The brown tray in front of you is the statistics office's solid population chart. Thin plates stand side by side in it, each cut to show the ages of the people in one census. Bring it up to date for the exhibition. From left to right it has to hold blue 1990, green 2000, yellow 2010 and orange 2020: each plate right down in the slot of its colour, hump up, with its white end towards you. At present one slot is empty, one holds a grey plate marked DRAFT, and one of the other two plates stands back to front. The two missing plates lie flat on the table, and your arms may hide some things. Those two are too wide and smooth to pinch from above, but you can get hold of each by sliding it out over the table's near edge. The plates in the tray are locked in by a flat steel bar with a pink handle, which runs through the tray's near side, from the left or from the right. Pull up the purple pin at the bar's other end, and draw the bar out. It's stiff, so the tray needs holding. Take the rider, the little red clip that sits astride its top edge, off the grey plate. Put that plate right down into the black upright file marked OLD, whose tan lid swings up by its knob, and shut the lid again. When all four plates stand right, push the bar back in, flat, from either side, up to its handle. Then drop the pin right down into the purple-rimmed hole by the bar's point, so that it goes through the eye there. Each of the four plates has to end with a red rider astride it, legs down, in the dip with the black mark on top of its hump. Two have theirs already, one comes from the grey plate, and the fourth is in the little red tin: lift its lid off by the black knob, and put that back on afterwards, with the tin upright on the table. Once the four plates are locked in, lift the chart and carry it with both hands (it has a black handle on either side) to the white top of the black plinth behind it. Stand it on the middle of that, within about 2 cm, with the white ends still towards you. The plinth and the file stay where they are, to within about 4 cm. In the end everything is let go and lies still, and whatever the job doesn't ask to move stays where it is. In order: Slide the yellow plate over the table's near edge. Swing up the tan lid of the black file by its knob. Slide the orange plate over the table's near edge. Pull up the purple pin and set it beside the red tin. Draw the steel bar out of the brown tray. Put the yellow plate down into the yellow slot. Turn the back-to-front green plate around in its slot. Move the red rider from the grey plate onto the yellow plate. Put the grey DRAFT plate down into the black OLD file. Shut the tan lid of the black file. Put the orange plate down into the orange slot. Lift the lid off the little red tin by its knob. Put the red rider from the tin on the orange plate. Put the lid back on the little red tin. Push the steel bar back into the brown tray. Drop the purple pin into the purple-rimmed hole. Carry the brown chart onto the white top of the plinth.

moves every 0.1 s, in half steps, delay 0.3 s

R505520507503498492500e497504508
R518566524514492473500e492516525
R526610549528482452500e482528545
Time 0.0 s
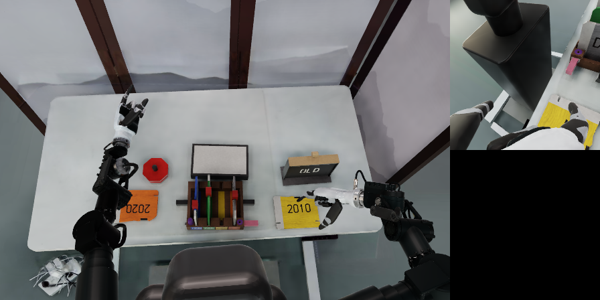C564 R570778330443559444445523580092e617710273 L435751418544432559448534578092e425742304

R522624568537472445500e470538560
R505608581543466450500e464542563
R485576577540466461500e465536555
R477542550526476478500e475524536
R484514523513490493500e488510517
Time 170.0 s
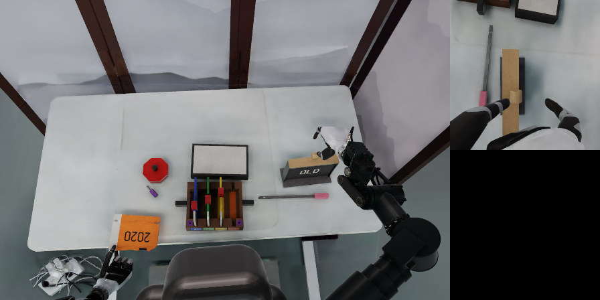C564 R578768382465593503488492599045e606702290 L420803311490489599499599511005e378728240

L572420565545534508500e508526527
L581414560549536509500e507528533
L585406554551536511500e510528539
L593404543553538513500e510528541
L598404531557540515500e514526545
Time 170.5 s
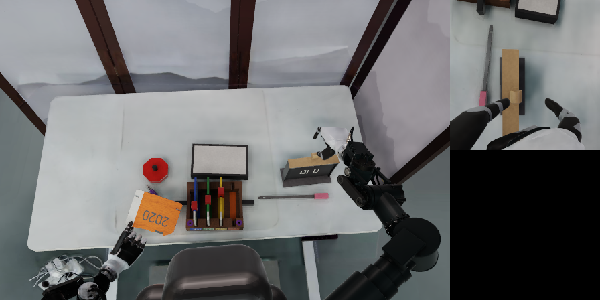C564 R578768382465593503488492599045e606702290 L436786327518456588501589545005e380734245

L599408519559542517500e516524550
L600412507560542522500e517520554
L597420497560538524500e519518556
L595428489560538524500e521514558
L592440482560538526500e523510560
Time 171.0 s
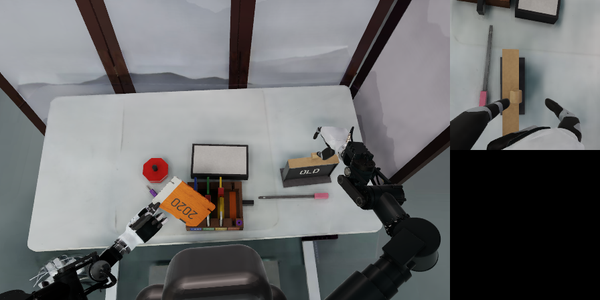C564 R578768382465593503488492599045e606702290 L460763334552427545513558580005e383740256

L586452480562536528500e525506560
L580464479562532530500e525502560
L574474481560530530500e527498559
L566482484558526529500e527494557
L559488489556524529500e527490555
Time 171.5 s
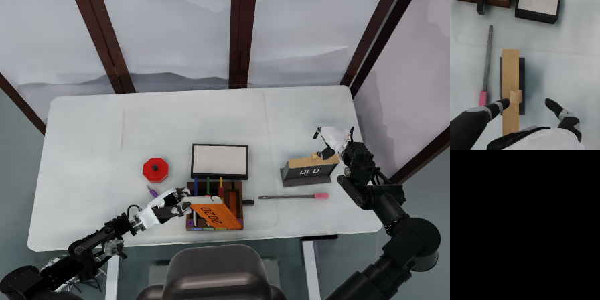C564 R578768382465593503488492599045e606702290 L483749330576437483534516593005e388743270

L553496493552520529500e527486553
L546498500550518529500e526484549
L540502506548516528500e526484545
L535502511544512524500e524484540
L529502513538510522500e523484534
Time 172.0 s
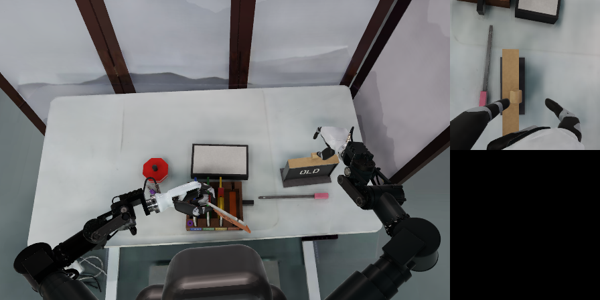C564 R578768382465593503488492599045e606702290 L498747326580478444554484583005e394741284

L525502514534508519500e521484530
L519500514529506515500e518486526
L515500511523504512500e514488519
L511502511517502510500e511490515
L507500507510502505500e507494509
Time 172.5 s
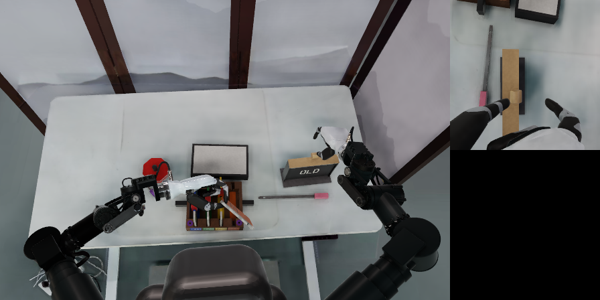C564 R578768382465593503488492599045e606702290 L506748329575516436566469569005e400737292

L504500502e504498504
hold
hold
hold
hold
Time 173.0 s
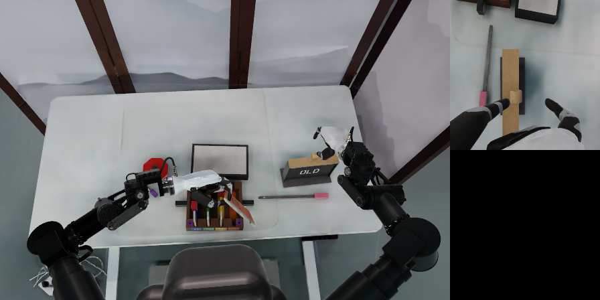C564 R578768382465593503488492599045e606702290 L508749330572527436569466564005e402735296

L506510497503502506500e505496507
L523532488516510520500e518484522
L540560478535522533500e534466541
L546576478550530545500e551448553
L539582488563534554500e563432558
L524580504573538557500e572422553
L508566523576540553500e572418543
L499546538570536547500e568420530
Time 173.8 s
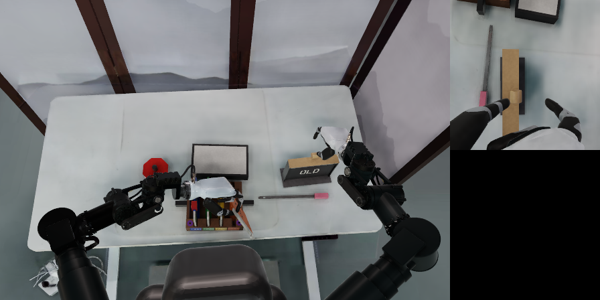C564 R578768382465593503488492599046e606702290 L514765326549562439586474543005e409728303

L494524542557528535500e555434519
L497508530536518521500e535458509
L501500514515508507500e516482503
L502498504
hold
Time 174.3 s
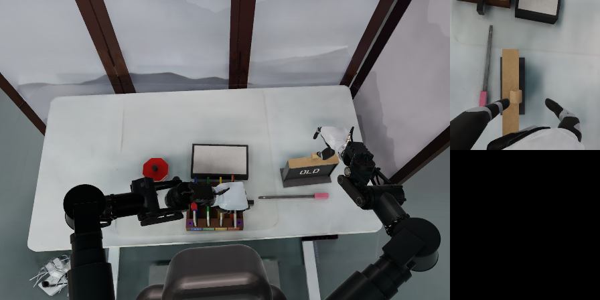C564 R578768382465593503488492599046e606702290 L513780332502598479600500507005e424711311

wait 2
L500506502
L500512502
L500514500498498500500
L500514498
L500514498
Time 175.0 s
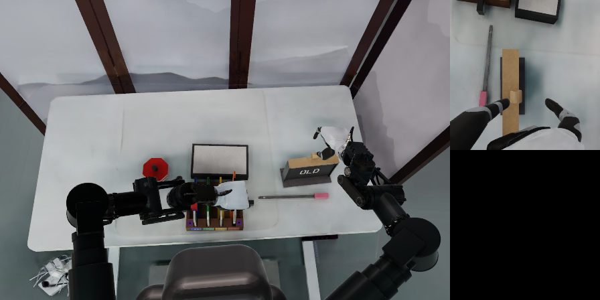C564 R578768382465593503488492599046e606702290 L514780334499599483600501505005e426709312

L500514498
L500514500
L500516500
L500514498
L500514498
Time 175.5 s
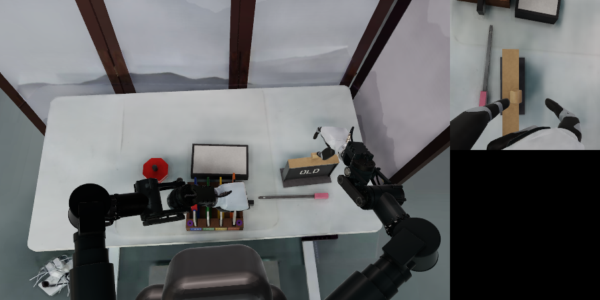C564 R578768382465593503488492599046e606702290 L513783334500598483600501506005e426711312

L500514498
L500514498
L502514498
L502516500
L500514498
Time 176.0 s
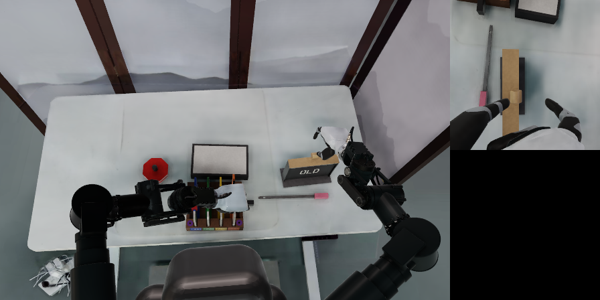C564 R578768382465593503488492599046e606702290 L513786334500598483600501506004e427713312

L500514498
L500514498
L500512498
L500510498
L500510500
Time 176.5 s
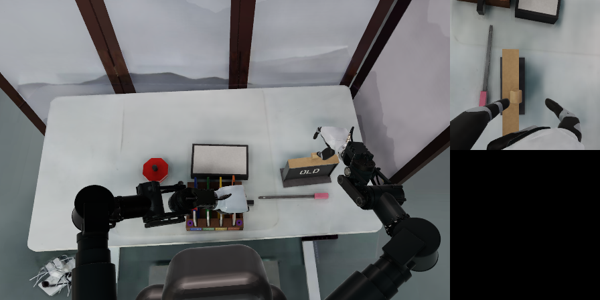C564 R578768382465593503488492599046e606702290 L513790334500598483600501506004e427715312

L500512498
L500512498
L500512498
L500512498
L500500500
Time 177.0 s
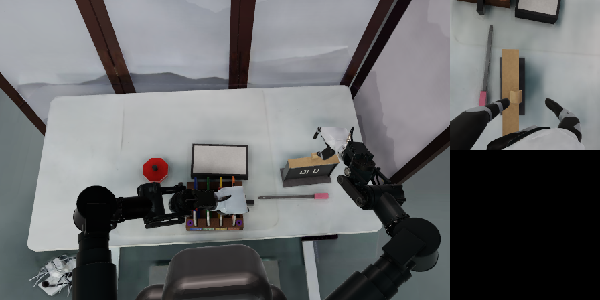C564 R578768382465593503488492599046e606702290 L513792334500598483600501506004e428716312

L500500500500500500500
hold
hold
hold
L500502500500500500517
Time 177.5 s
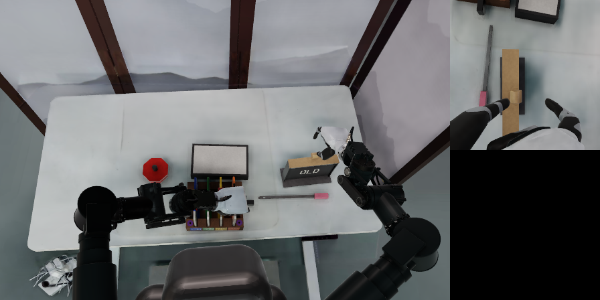C564 R578768382465593503488492599046e606702290 L514792334500599483600501505005e428717312

L500502500500500500517
L500502500500500500509
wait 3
L495466508498498498522
L490432517498496498522
L468426537497486492513
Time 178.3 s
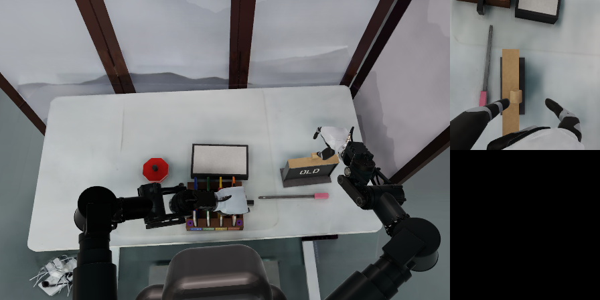C564 R578768382465593503488492599046e606702290 L514792334500599483600501505011e427716312

L450440546493480487500
L439450549491474485500
L439450549491474483500
L461470529495484489500
L483490512498494498500
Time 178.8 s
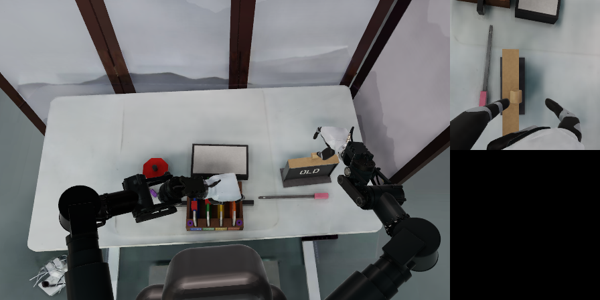C564 R578768382465593503488492599046e606702290 L508779340509597479599494515030e420711310

hold
hold
hold
L502498504498498498500e500500500
L501502514497488494500e500500500
